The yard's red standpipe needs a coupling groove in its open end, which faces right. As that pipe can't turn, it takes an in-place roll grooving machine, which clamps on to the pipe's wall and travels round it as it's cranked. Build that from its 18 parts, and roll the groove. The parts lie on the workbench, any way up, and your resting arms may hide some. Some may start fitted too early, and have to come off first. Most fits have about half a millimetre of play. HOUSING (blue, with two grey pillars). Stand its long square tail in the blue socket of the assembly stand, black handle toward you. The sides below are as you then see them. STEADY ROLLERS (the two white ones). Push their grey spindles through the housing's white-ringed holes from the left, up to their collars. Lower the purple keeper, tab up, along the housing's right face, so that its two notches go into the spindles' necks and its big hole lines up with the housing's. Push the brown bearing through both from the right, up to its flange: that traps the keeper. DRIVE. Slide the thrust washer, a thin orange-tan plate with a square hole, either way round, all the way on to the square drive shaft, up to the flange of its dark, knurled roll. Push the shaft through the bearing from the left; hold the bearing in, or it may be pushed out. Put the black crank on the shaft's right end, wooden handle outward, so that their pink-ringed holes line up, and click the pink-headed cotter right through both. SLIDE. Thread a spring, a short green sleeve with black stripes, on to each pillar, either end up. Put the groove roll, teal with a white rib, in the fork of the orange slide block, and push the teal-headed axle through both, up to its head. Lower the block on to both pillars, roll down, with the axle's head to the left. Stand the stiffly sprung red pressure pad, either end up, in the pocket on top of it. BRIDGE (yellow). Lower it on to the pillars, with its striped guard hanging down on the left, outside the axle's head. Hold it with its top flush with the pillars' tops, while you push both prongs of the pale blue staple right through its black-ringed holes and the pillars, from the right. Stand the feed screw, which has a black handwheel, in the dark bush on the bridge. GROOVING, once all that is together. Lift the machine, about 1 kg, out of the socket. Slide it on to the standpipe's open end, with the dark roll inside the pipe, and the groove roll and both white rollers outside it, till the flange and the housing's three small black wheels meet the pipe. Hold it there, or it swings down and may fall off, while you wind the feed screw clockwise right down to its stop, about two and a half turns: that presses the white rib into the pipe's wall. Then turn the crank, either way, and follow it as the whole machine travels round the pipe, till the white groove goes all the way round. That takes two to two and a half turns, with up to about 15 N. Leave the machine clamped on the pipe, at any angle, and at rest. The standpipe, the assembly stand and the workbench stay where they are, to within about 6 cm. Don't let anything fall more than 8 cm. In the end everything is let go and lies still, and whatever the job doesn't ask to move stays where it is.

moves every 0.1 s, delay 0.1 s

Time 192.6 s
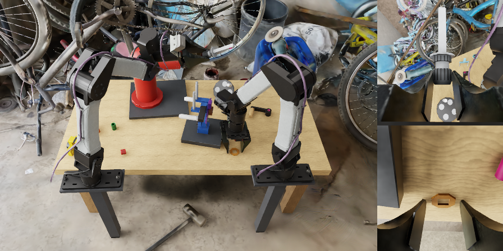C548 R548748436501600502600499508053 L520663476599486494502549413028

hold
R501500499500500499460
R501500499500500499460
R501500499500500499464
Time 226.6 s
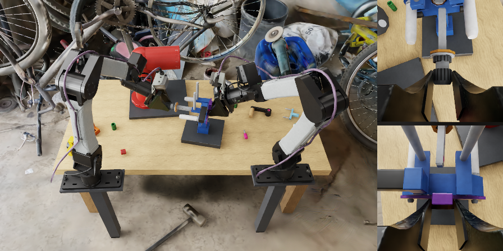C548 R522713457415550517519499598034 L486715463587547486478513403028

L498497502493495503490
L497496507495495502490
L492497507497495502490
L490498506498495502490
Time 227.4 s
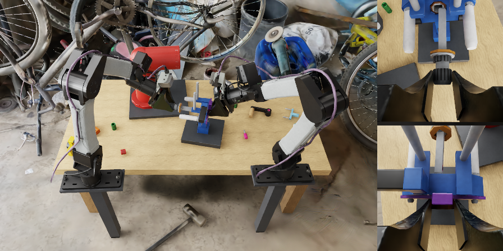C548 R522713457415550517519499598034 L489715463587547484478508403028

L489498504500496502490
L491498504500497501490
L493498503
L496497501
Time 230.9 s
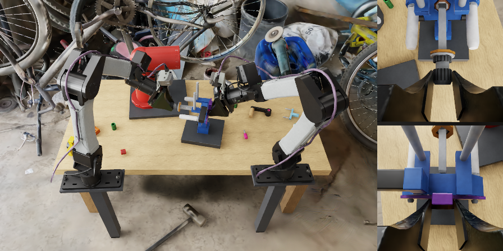C548 R522713457415550517519499598034 L488714464587548487482505402028

hold
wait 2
L503500500
L506500500500501500490
L508499500
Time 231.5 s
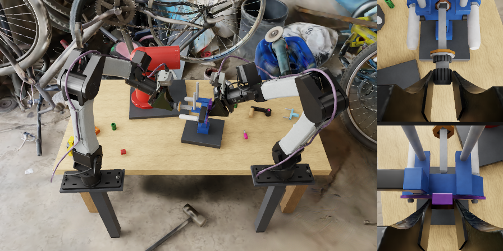C548 R522713457415550517519499598034 L488714464587548487482505402028

L509500499
L508500500
L507501499
L505501499
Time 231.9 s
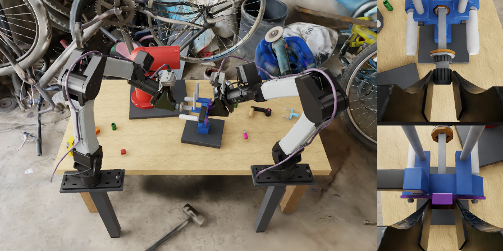C548 R522713457415550517519499598034 L491714463586549487482506402028

L503501499
L502500499
hold
hold
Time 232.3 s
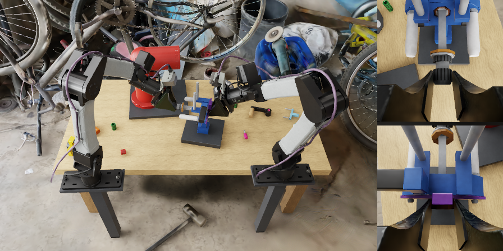C548 R522713457415550517519499598034 L491714463586549487482505402028

L503500501
L505499502
L510499502501500499490
L514498502
L519498501
L520498501
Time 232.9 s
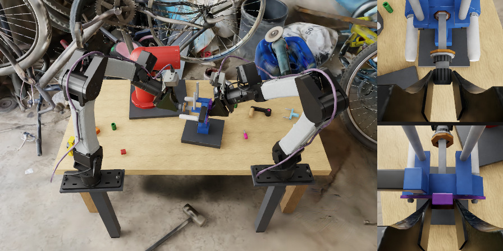C548 R522713458415550517519499598034 L494714462586549487482506402028

L521498500500499498490
L522498500
L523499500
L523499499499500498490
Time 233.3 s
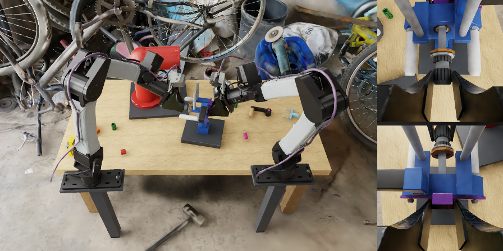C548 R522713458415550517519499598034 L501714461586549487482506402028

L522499499
L520499499499501498490
L522499498
L524499498500502498490
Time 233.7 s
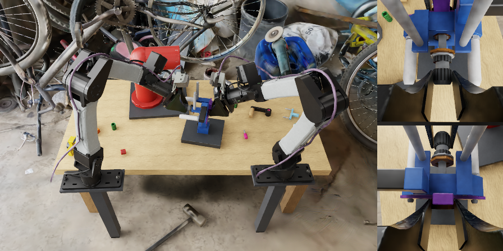C548 R523713458415550517518498598034 L502714461586549488484504401028

L524499497500503498490
L524499496500504498490
L524499495500504498490
R498500499 L523499495500504497490
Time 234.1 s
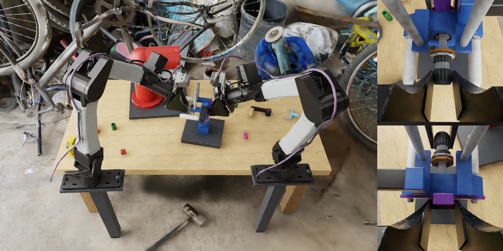C548 R523713458415550517519498598034 L502714461586550488484504401028

R498500499 L523499496500504497490
R498500499 L523499495500504497490
R498500499 L523499495500504497490
R498500499 L523499495500504497490
R498500499 L523499495501504497490
R498500499 L523499495501504497490
R498500499 L523499495501504497490
R498500499 L523499495501504497490
R498500499 L523499495501504497490
R498500499 L523499495501504497490
R498500499 L523499495501504497490
R498500499 L500500500500500500490
R498500499
R498500499
R498500499 L502500499
R498500499 L502500499
R498500499 L502500499
R498500499 L502500499
R498500499 L502500499
R498500499 L502500499
R498500499 L501501498499502500490
R498500499 L499501498499503500490
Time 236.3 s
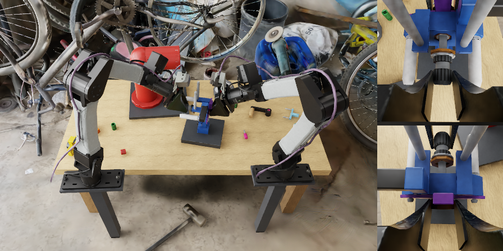C548 R523713458415550517519499598034 L502714461586550488484504401028

L500500500499503499490
L500500502499503499490
L503499502
L507498503499502499490
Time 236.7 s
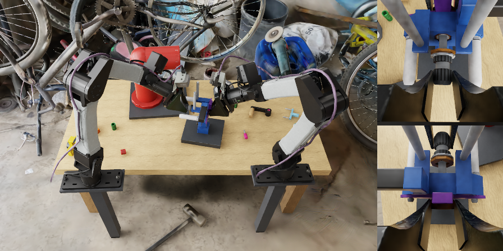C548 R523713458415550517520500598034 L502714461586550488484504401028

L511498502
L514498502
L518498501
L523498500
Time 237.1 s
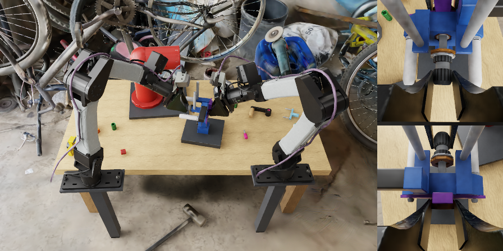C548 R523713458415550518520500598034 L502714461586550488484504401028

L525498499
L526498498
L527498497501502498490
L527498496501503498490
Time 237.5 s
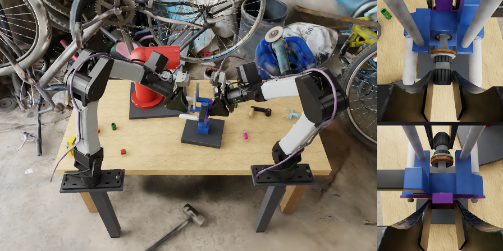C548 R523713458415550518520499598034 L502714461585551488485502401028

L527498496502503497490
L527498496502504497490
L527497497502504497490
L527497496502504497490
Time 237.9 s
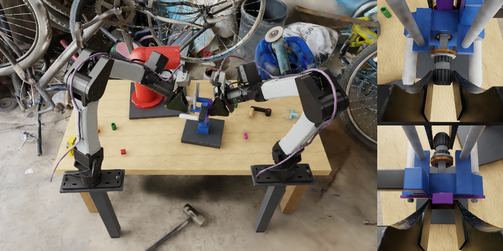C548 R523713458415550518520499598034 L502714461585551488486501401028

L527497496502504497490
L527497496502504497490
L527497496502504497490
L527497496502504497490
L527497496502504497490
L527497496502504497490
L527497496502504497490
L527497496503504497490
L527497496503505497490
L500500500500500500490
hold
L502500499
L502500499
L502500499
L502500498
L502500499
L502500499
L502500499
L502500499501501500490
L502500499502502500490
L502500500503502499490
L502499501503502499490
L504499501503502499490
L506498502503501499490
L510498501503501499490
L513497501503501499490
L518497500503501499490
L522497499503501499490
L524497498503501499490
L526497497503501499490
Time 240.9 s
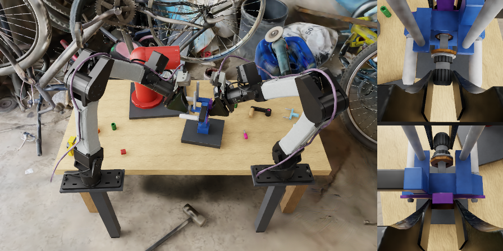C548 R523713458415550518520499598034 L502714461585551489486501401028

L526498497503502499490
L527498496503502498490
L527498496503503498490
L526498496503503498490
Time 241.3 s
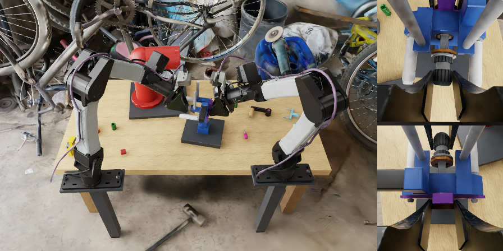C548 R523713458415550518520499598034 L502715461585552489487500401028

L526497496503503498490
L527497496503503498490
L526498496503503498490
L527497496504503498490
L526497496504503498490
L526497496504503498490
L526497496504503497490
L527497496504503497490
L526497496504504497490
L526498496504504497490
L526497496504504497490
L500500500500500500490
hold
L502500499
L502500499
L502500499
L502500499
L502500499
L502500499
L502500499
L502500499502501500490
L501499500503502500490
L501499500504502500490
L501498501504502500490
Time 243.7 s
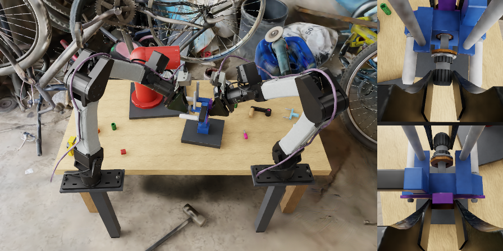C548 R523713458415550518520500598034 L502715461585552490488500401028

L501498501503501500490
L501498500503501500490
L502498501503501500490
L503498501503501500490
L505498501503501499490
L508498501503500499490
L511498501503500499490
L514497500504500499490
L517497500504500499490
L519497499503500499490
L521497498503501499490
L524497498503501499490
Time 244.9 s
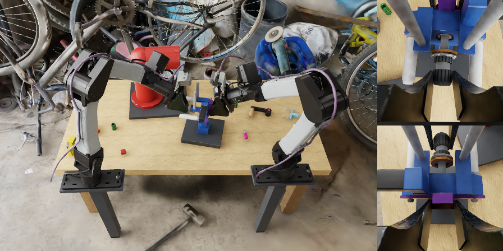C548 R523713458415550518520499598034 L502715461584553490488500401028

L525497497503501499490
L526497497503501499490
L526498497503502499490
L526497496504502498490
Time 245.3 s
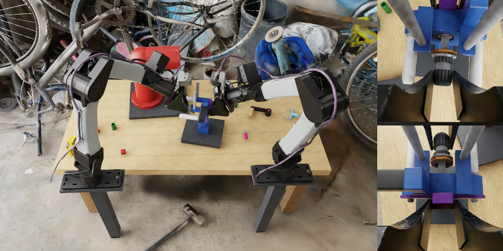C548 R523713458415550518520499598034 L502715461584554491489499401029

L526497496504503498490
L526497496504503498490
L526497496504503497490
L526497496504503497490
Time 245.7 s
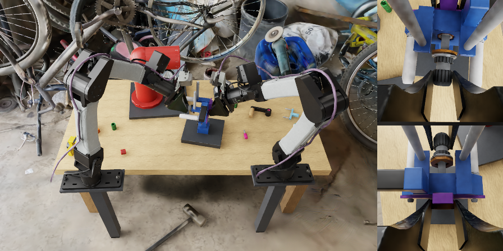C548 R523713458415550518520499598034 L502715461584554491490499400029

L526497496504503497490
L526497496504503497490
L526497496504503497490
L526497496504504497490
L526497496504504497490
L526497496504504497490
L526497496504504497490
L526497496504504497490
L526497496504504497490
L500500500500500500490
hold
L502500499
L502500499
L502500499
L502500499
L502500499
L502500499
L502500499
L504500500
L505500500
L509499500501500500490
L513499500
L517499499
L521498498502501500490
L524498498
L526498497
L526498497
L527498496502503498490
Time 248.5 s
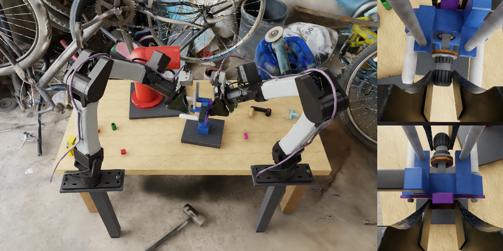C548 R523713458415550518520499598034 L502715461583556492492498400029

L527498496502503498490
L527498496503503497490
L527498496503503497490
L527498496503504497490
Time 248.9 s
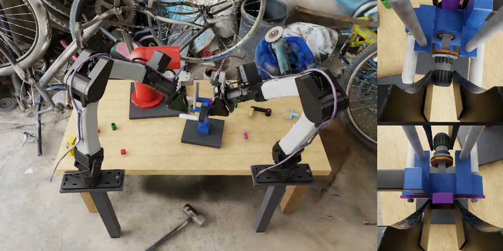C548 R523713458415550518520499598034 L502715461582557493492498400029

L526498496503504497490
L526498496503504497490
L527498496503504497490
L527498496503504497490
L527498496502504497490
L527498496503504497490
L527498496503504497490
L526498496502504496490
L527498496503504496490
L500500500500500500490
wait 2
L502500499
L502500499
L502500499
L502501499
L502500499
L502500499
L501500500501501500490
L501499500503502500490
L501499501503502500490
L501498501
L502498501
L503498501
L505498501
L508498501502501500490
L511498501
L513498500
L516498500
L519498499
L521498498
L523498498
L525498497
L526498497
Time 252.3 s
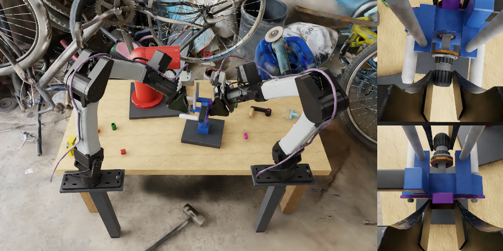C548 R523713458415550518520499598034 L502715461581558493493498400029

L526498497502502498490
L526497497502502498490
L526497496502502497490
L526497496502503497490
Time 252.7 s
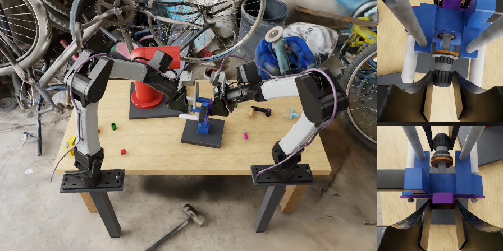C548 R523713458415550518520499598034 L502715461580559494494498400029

L526497496502503497490
L526497496502503496490
L526497496502503496490
L526497496502503496490
L526497496502503496490
L526497496502503496490
L526497496502503496490
L526497496502503496490
L526497496502503496490
L526497496502503496490
L526497496502503496490
L500500500500500500490
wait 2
L502500499
L502500499
L502500499
L502500499
L502500499
L502500499
R500501499500499500524 L502500499
R500501499500499500524 L502500499
R500501499500499500522 L502500499
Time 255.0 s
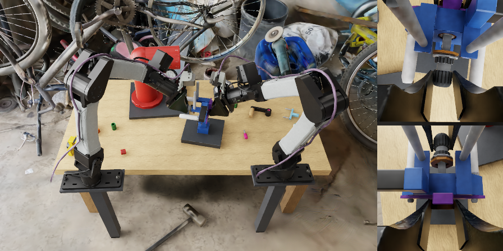C548 R522714457415551516519501598056 L502715461580560494494498400029

R501496501 L502500499
R502495502
R502495502
R502495502
R501495502
R501496501
R500496500
R500496500
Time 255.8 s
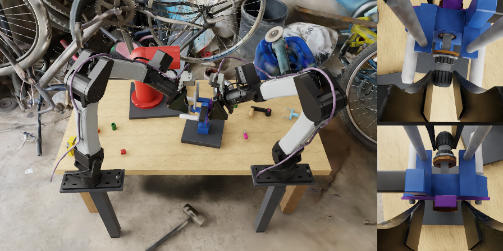C548 R522714457415551516519501598057 L502715461580560494494498400029

R500497500
hold
hold
hold
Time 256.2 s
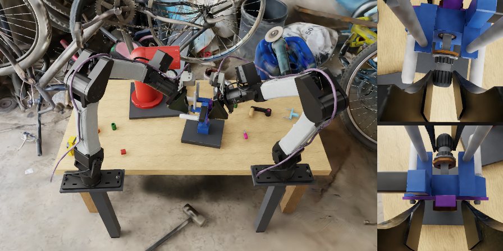C548 R522713457415550517519500598057 L502715461580560494494498400029

R500500500501500500460 L499502497499502501490
R500500500500500500460 L497503495497504502490
R500500500500500500460 L496503495497506502490
R499500498499499500467 L495502495497507502490
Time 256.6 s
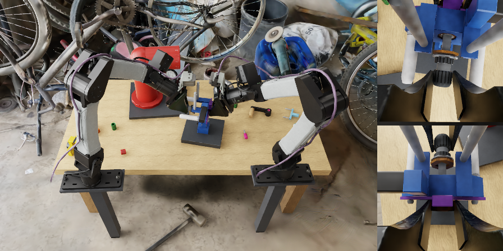C548 R522713458415550517519499598034 L503715461580560492492498400029

R499500498499500500467 L495502495496508502490
R500501498499500500467 L494502494495509502490
R500500499 L494501495496509501490
L494500496497509500490
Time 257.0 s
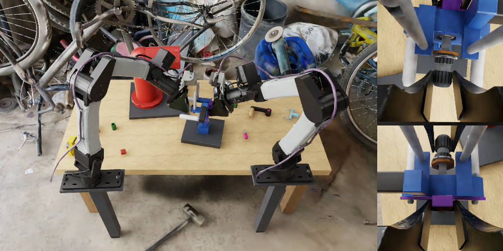C548 R522713458415550517519499598034 L503715461578562489489496401029

L495499499498508499490
L497498501498507498490
L496498501498506498490
L496498501499505497490
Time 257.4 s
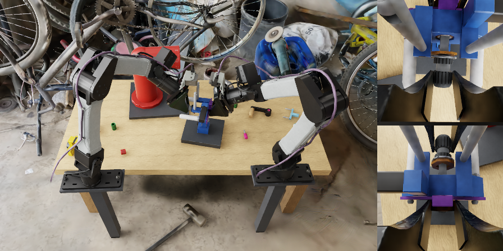C548 R522713458415550517519499598034 L503715461577563485484495401028

L496498501499504497490
L496498501499503497490
L496498502499503497490
L496498501499503497490
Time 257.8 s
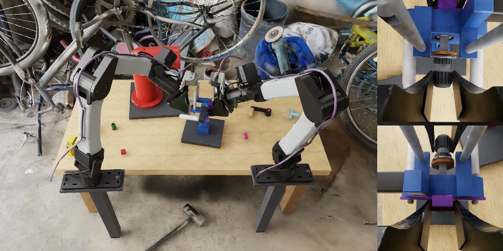C548 R522713458415550517519499598034 L503715461577562484483496402028

L496498501499503498490
L497498501
L498498500
L498498500
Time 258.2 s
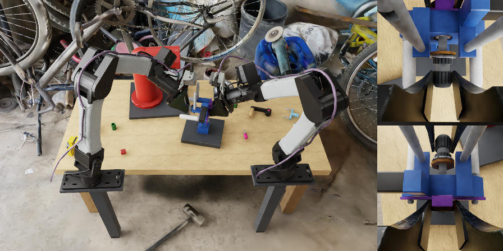C548 R522713458415550517520499598034 L503715461578560481480495402028

L498498500
L499498501
L499498501
L499498501
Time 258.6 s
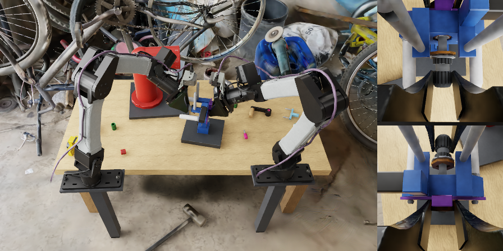C548 R522713457415550517520500598034 L503715461577560481480495402028

L499498501
L499498501
L499498501
L499498501
L499498501
R499500501 L503497500501500499490
R497500502 L508495500501500498490
R496500501 L512494498501501498490
R496500502 L517492497501502498490
R496500502 L521491497502501497490
R496500502 L526489497503501496490
R496500502 L528490497503501495490
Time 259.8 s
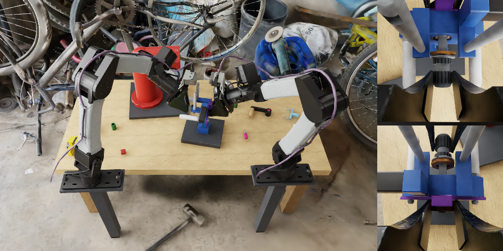C548 R522713457415550517520500598034 L503714461577561480480494402028

R496500502 L530490496504501494490
R496500502 L530492494503502493490
R496499502 L529493492502503492490
R496499502 L528494493502504493490
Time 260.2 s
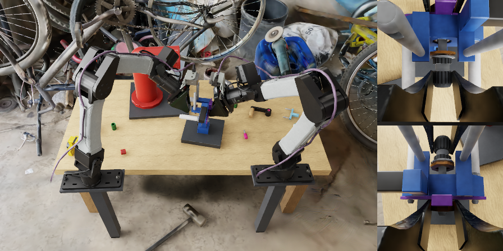C548 R522713457416551517520500598034 L505714460576562481480494402028

R496499502 L525495493502504493490
R497499502 L524494494501504494490
R497499502 L524493494502503494490
R497499502 L524493494502503494490
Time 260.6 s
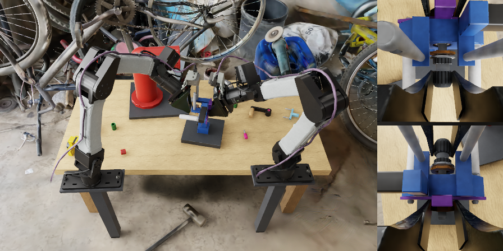C548 R522713457416551517520500598034 L505714460576562481480494402028

R498499502 L524493494502503494490
R499499502 L523493494502503494490
R499499502 L523493494502503494490
R499499502 L522494495502503494490
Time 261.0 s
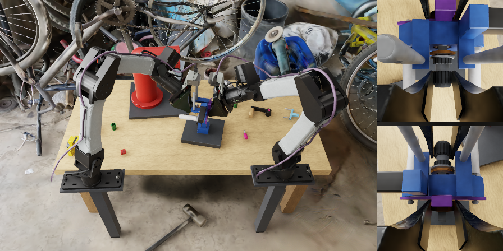C548 R522713458416551517520500598034 L506714460576562481480495402028

R499499502 L519493496502503494490
R499499502 L513494497501502495490
R499499502 L513494497501503495490
R499499502 L513494497501503495490
R499499502 L513494497501503495490
R499499502 L513493497501503495490
R499499502 L513494497501503495490
R499499502 L513494497501503495490
R499499501 L513493497501503495490
R499499502 L513494497501503495490
R499499502 L513494497501503495490
R499499502501499501514 L506498497500501498490
R499499502501499501507 L499502497499500502490
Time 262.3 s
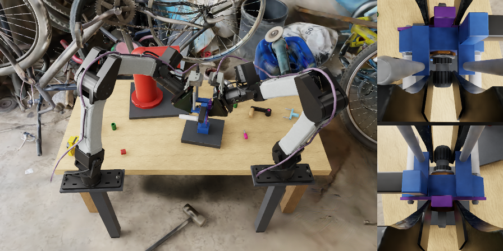C548 R522713458416551517520500598034 L508714460577562482480496402028

R499500501501499501506 L502500498500501500514
R499499499 L504498500501501498507
R503499499500500501500 L507496503502501495506
R506499500 L509494504503501492500
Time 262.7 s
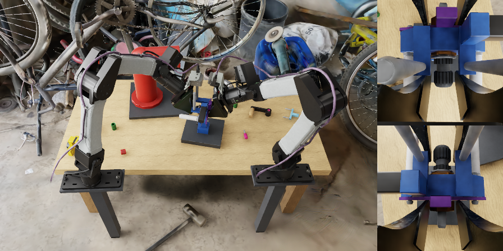C548 R522714458416552517520501598041 L508714460576562482480496402035

R506499500 L510491506505501486500
R506499499 L511489509507501481500
R504499499 L509488509508501478500
R504499499 L506485511511500477500
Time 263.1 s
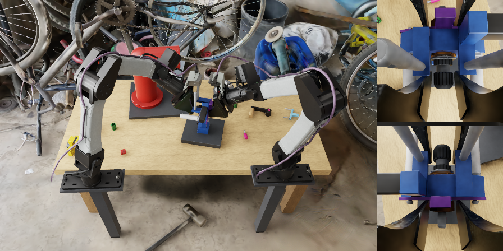C548 R522714458416552517521502598041 L509715460583552481479498402035

R504498500 L503482510514500477500
R504499500 L501480510516500478500
R503499500 L499479510516500480500
R504499500 L497478509516500481500
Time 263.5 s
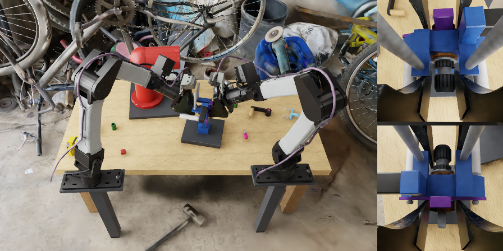C548 R522714457416552516520502598041 L510716460590541484479508403035

R503499500 L495478509516500481500
R503499499 L494478508517500482500
R502500499 L493478508517500483500
R502500499 L492480509518499484500
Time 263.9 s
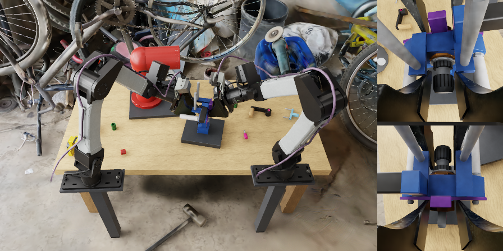C548 R522713457415551516519501598041 L510715459594529484478518404035

R502502500 L491483509516499485500
R502502500 L491485509515498487500
R502502500 L491490509512498489500
R502503500 L489500509508495494500
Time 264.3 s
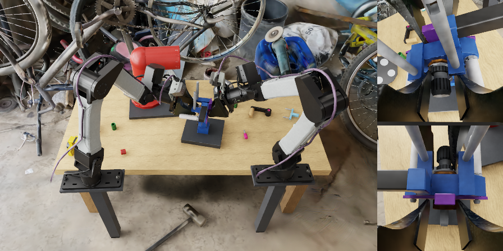C548 R522713457415550516519501598041 L511712458597519482476531408035

R502504500 L487506509504494497500
R502503500 L487510509501493500500
R502503500 L487511509500493501500
R502503500 L487511509499493502500
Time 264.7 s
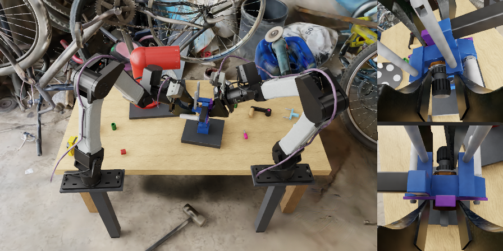C548 R522713457415550516519501598041 L511711458597516481477535409035

R502503500 L487511510499493502500
R502503500 L487511510499492502500
R501503500 L487511510499492502500
R501503500 L487511510499492502500
